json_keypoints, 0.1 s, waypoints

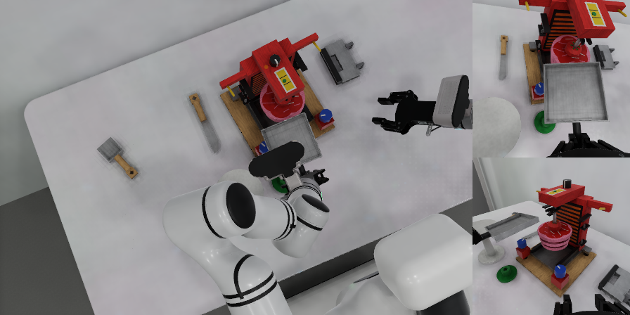R 354 -195 131, 54 54 -64, 71 -71 0, 39. L 295 22 166, 30 -27 -91, -11 -96 25, 11. Camera 124 261 1420, 21 -10 -97, -44 -90 0
{"right": {"points": [288.7, -260.3, 208.2, 332.6, -174.5, 130.9, 374.4, -216.1, 131.1]}, "left": {"points": [258.6, 55.1, 275.1, 293.4, 7.2, 169.5, 296.8, 37.3, 161.7]}}

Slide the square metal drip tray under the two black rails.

{"right": {"points": [290.4, -260.3, 209.3, 333.0, -173.5, 132.2, 375.7, -215.7, 131.6]}, "left": {"points": [240.4, -8.2, 226.0, 272.5, -31.5, 112.3, 272.0, -11.7, 109.9]}}
